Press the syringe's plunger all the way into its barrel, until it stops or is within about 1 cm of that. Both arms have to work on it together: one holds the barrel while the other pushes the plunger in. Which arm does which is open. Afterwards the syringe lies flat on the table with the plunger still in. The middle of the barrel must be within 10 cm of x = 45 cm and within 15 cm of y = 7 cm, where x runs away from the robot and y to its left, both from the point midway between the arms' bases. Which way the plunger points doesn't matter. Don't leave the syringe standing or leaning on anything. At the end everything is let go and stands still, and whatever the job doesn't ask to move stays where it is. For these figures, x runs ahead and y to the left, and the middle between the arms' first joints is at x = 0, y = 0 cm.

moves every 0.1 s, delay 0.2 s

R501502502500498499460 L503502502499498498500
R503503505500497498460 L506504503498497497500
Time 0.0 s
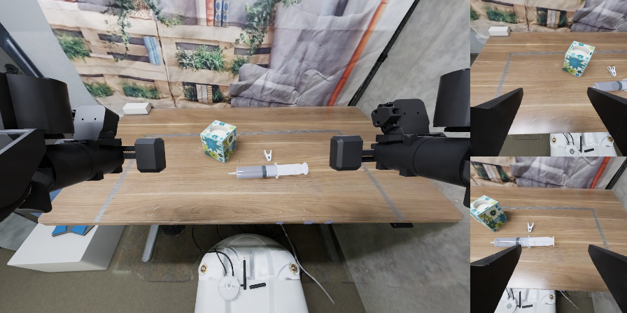C548 R566567315498562578600500502086 L443567314501562578600500499086

R505508510499492495460 L516508507494493492500
R506511515499488493460 L522511511492490489500
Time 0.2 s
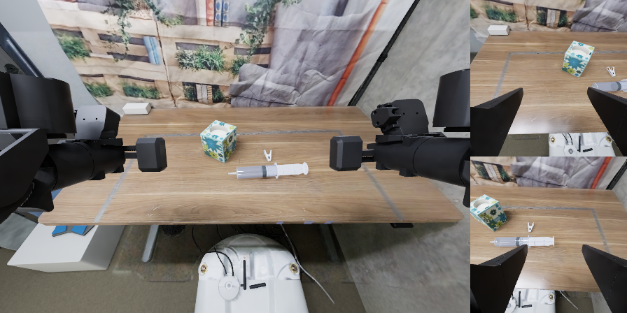C548 R566568315498563578600499504060 L444568314501563578600498500086

R510516522498482490473 L532517516489484484500
R512519526498478488485 L538521519486481481500
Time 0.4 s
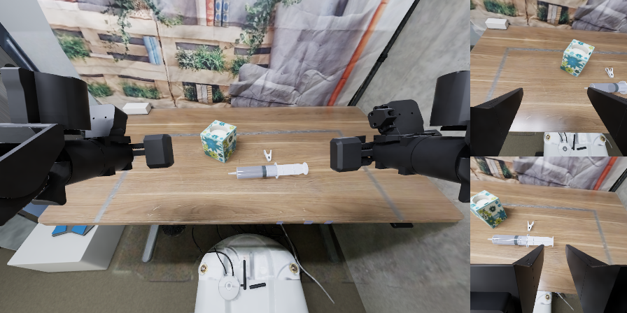C548 R567570318495563577599495510021 L448570316501566575600492506086

R513523529498476486500 L544524522485479479500
R512525530498475485500 L544526522484478478500
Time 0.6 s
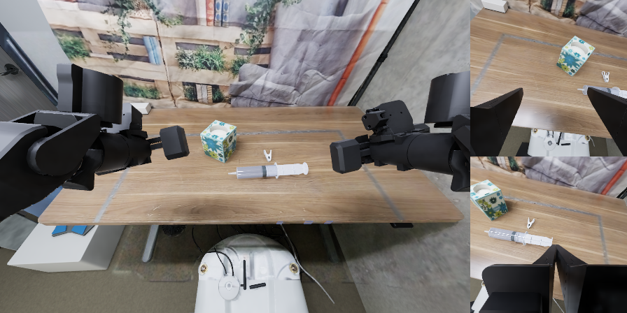C548 R569574322489565575597489523000 L454574319500572569597482518086

R512525530497474484500 L545526522484478477500
R512526529497475484500 L545527522484478476500
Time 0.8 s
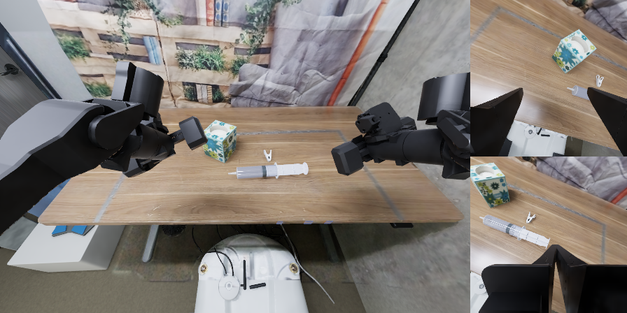C548 R571579328483568572590480540000 L463579324502579561589471535086

R512528528497476483500 L546528521484478477500
R511529528496477482500 L545529521484478477500
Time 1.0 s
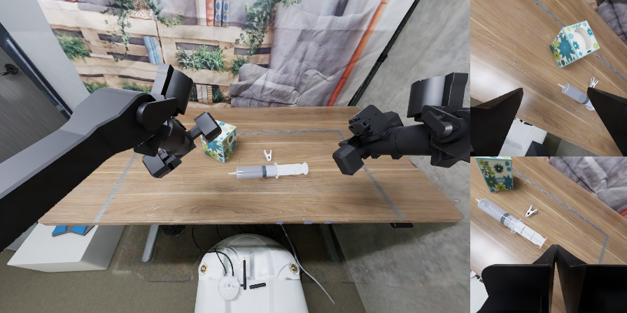C548 R573584334478571566578472556000 L472584328506585552577463552086

R510530526496476483500 L543531521484478477500
R509531524496475484500 L542533521484478477500
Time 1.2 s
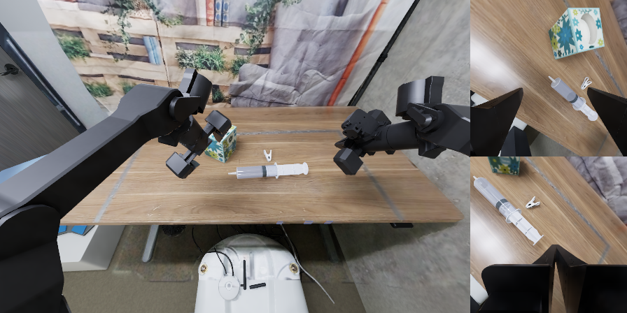C548 R576590339476576561564466569000 L481590332512589544562459567086

R507533521496475486500 L540534519484479477500
R505533519496475488500 L537535517485480479500
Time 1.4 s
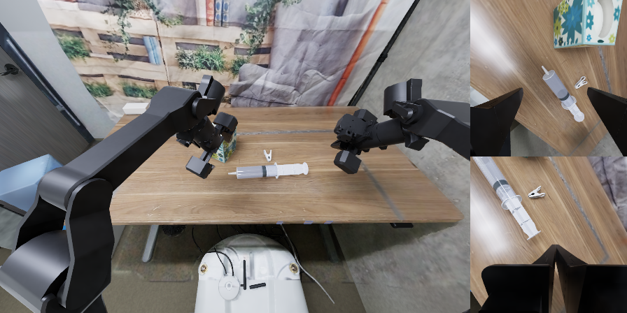C548 R577597344475580554547461580000 L489597337520591536544459580086

R502530514497477491500 L528533514487482482500
R500526509499480493500 L522531510489485484500
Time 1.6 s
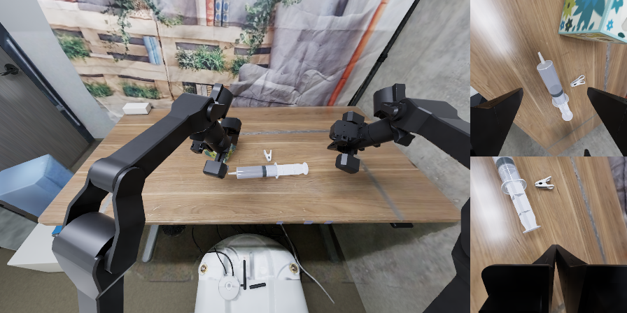C548 R579604348473584547528460587000 L497604340530591529525463589086

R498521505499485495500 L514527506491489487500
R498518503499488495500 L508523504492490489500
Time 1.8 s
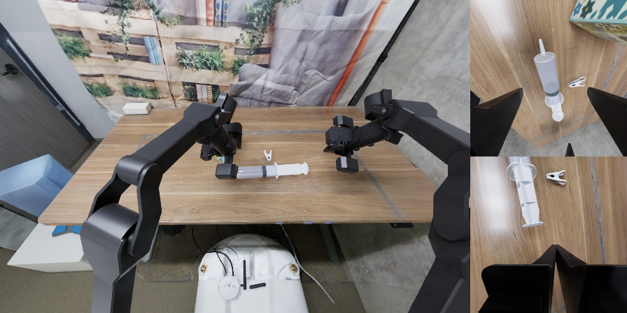C548 R579610350471587541512461591000 L502611342537589526510469595086

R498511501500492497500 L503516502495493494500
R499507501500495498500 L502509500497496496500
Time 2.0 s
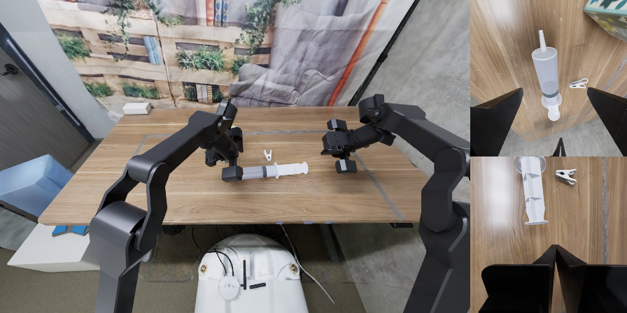C548 R579614351470588537501461592000 L505617343543587523500474597086

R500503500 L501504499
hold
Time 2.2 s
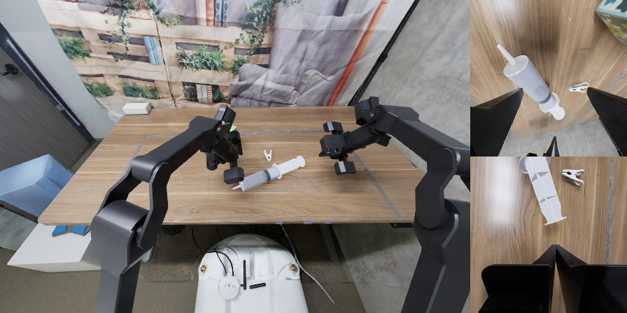C548 R578617351469588535495462592000 L505620344545586522495478597086

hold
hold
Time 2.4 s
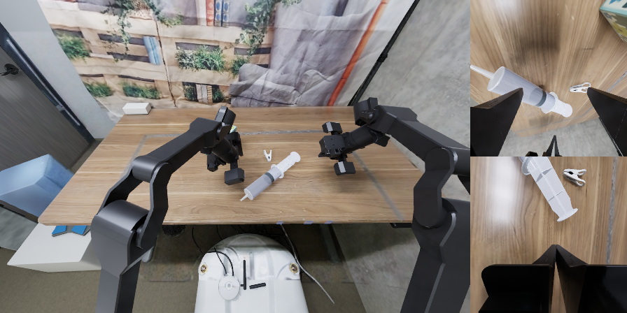C548 R578617351469589535495462592000 L505620344546586522494478597086

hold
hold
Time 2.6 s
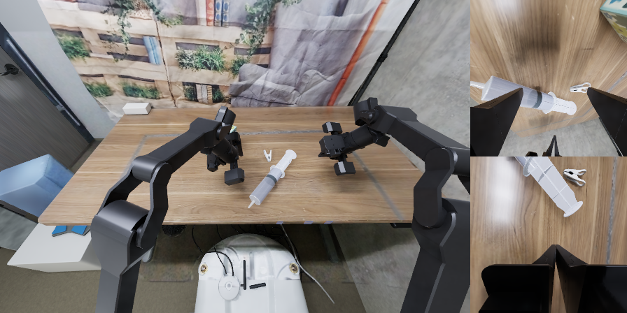C548 R578617351469589535495462592000 L505620344546586522494478597086

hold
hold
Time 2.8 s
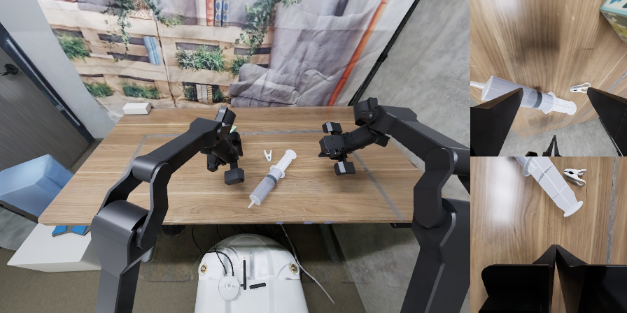C548 R578617351469589535495462592000 L505620344546586522494478597086

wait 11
L504500497499495500500
L508500495498490501500
L518500488495482501500
L525500482493476502500
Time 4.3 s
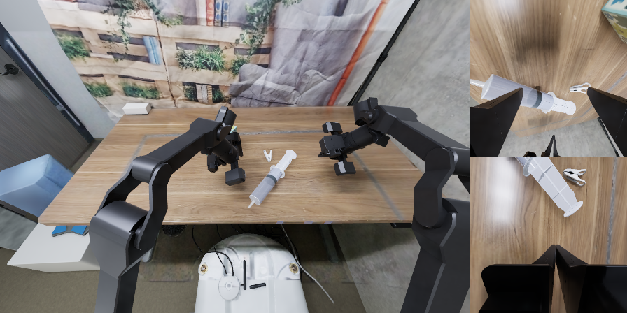C548 R578617351469589535495462592000 L506620343545586523490479597086

L530500477491471502500
L533501476491469502500
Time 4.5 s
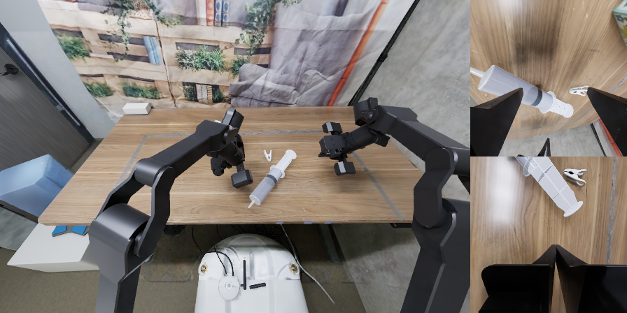C548 R578617351469589535495462592000 L510620340540588525477483596086

L531508480492470502500
L529516484492472502500
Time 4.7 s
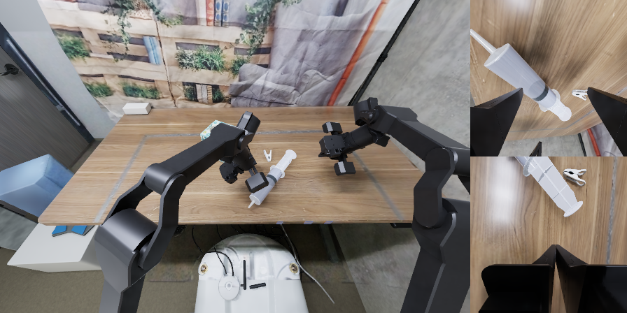C548 R578617351469589535495462592000 L516620335533590527458488590086

L519526496494480502500
L511532505496486501500
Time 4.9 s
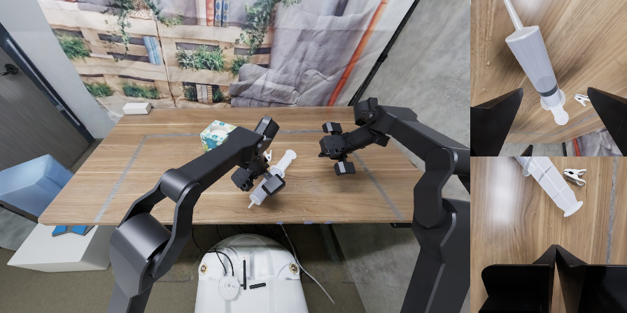C548 R578617351469589535495462592000 L523622331526592529441492580086

L505529510499493501500
L504524508
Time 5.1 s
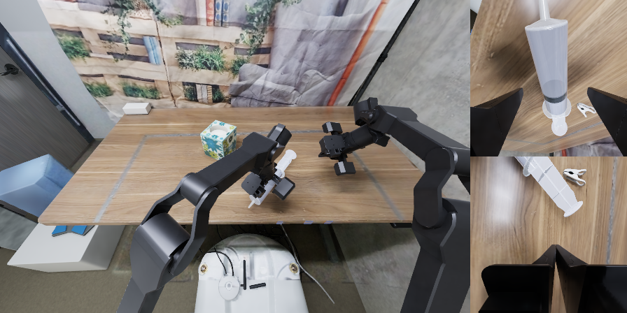C548 R578617351469589535495462592000 L527627330521594528431494572086

L503515505500500500486
L502510503500500500486
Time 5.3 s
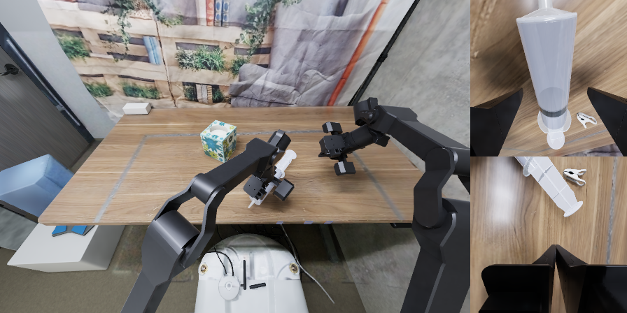C548 R578617351469589535495462592000 L527633332519594528428494569086

L501504502500500500460
L501501501500500500460
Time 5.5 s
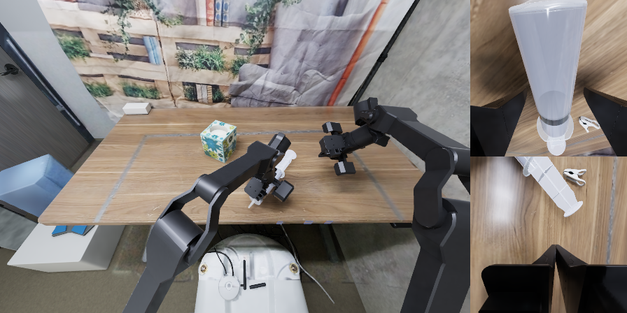C548 R578617351469589535495462592000 L528636333519594528428494569071

L500500501500501500460
L500501500500500500460
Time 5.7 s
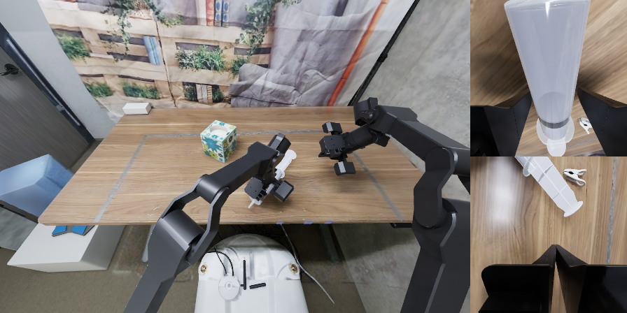C548 R578617351469589535495462592000 L528637333519594528428494569052

L500500500500500500460
L500501501500500500460
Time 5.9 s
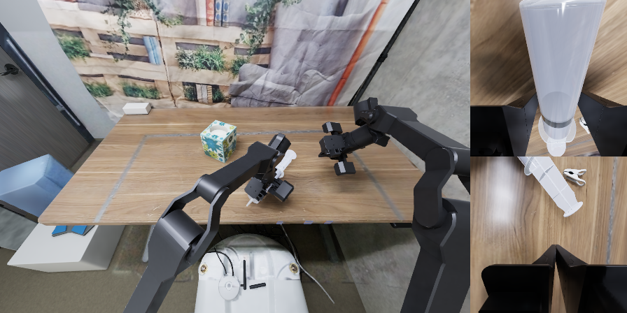C548 R578617351469589535495462592000 L528637333519594528428494569043

L500500500
hold
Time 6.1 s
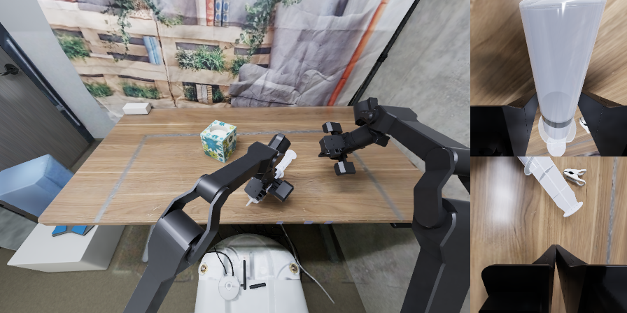C548 R578617351469589535495462592000 L528637333519594528428494569043

hold
hold
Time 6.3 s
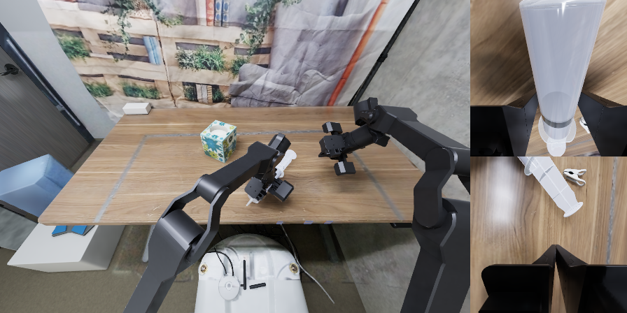C548 R578617351469589535495462592000 L528637333519594528428494569043

hold
hold
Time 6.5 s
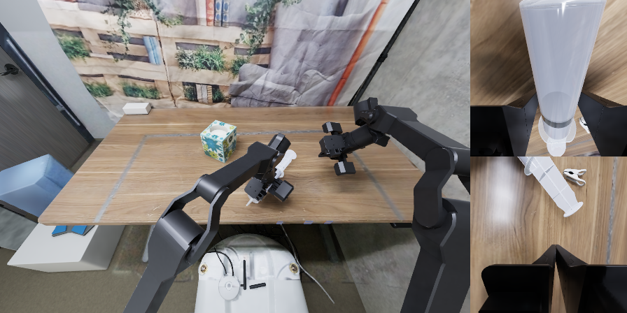C548 R578617351469589535495462592000 L528637333519594528428494569043

R501500497 L500499500
R501500495500501500500 L500496500500501500490
R499502488499502501500 L497492499500506500490
R500503483498503501500 L494488499500510500490
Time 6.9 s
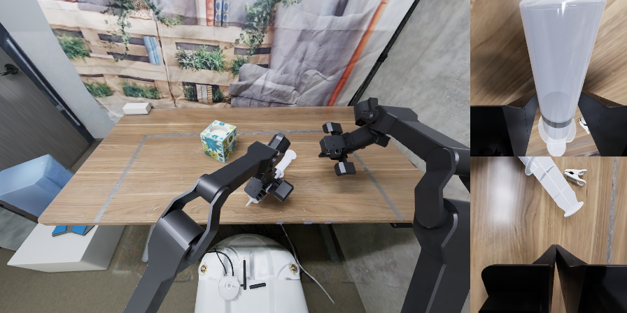C548 R578617350470589535495462592000 L528637333519594528428494569043

R497506475496504502500 L487487499500517500490
R495507470496505503500 L484488497501523499490
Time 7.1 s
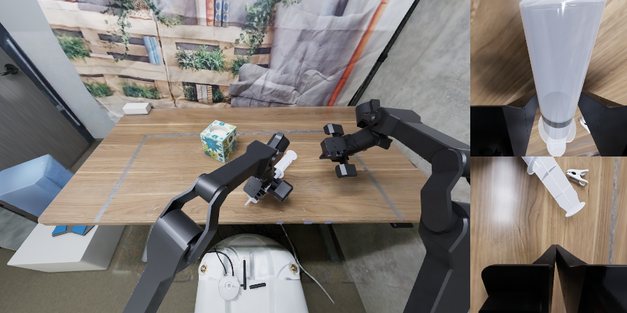C548 R578617348470589534496463593000 L527635333520594526431494573043

R492510467495506503500 L481492496501528499490
R490511468495505503500 L479495496500530500490
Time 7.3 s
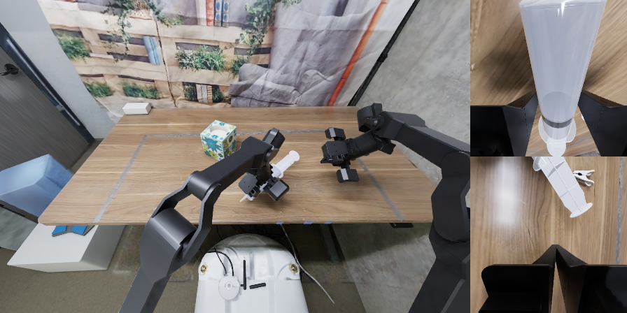C548 R577618342469589533499465594000 L524633332524594523441495581043

R487513469495505504500 L480497496500531499490
R485514470495505504500 L480500495500532499490
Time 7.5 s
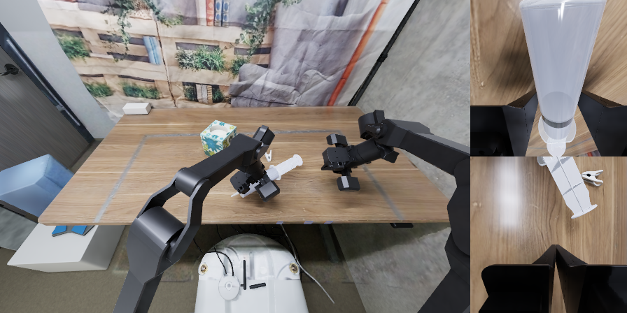C548 R576620336469590531504468595000 L520632332528594518458495591043

R482515472495505503500 L481503496501530499490
R480516474495505503500 L483506496501528500490
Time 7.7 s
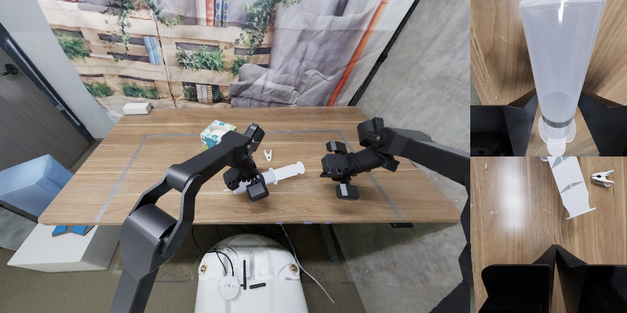C548 R573622330468590529508472596000 L516631331532594511479496598043

R480515481496505503500 L487508497500522500490
R481514487497505502500 L491508497500519500490
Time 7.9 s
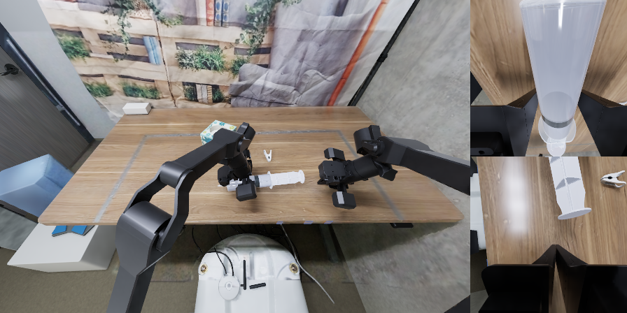C548 R569625324467590527512475596000 L511632330535594505499495600043

R483511493497503502500 L495507499500512499490
R487509496498503501500 L497507500501507499490
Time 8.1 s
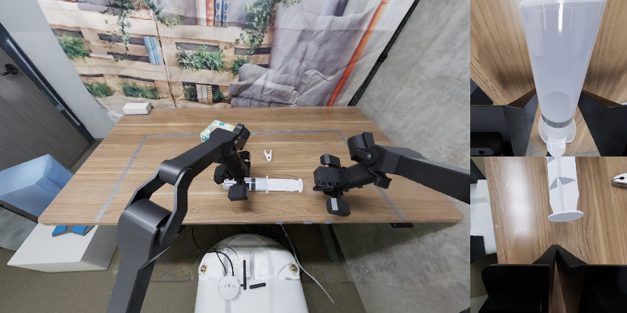C548 R565628321466590526515478596000 L509634330535594499514495599043

R491506499 L499505500
R494505500499501501500 L500503500
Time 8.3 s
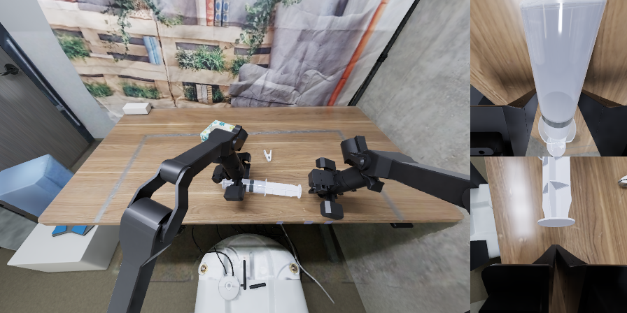C548 R562630319466591525518480596000 L508636329535594497522495598043

R498502501
hold
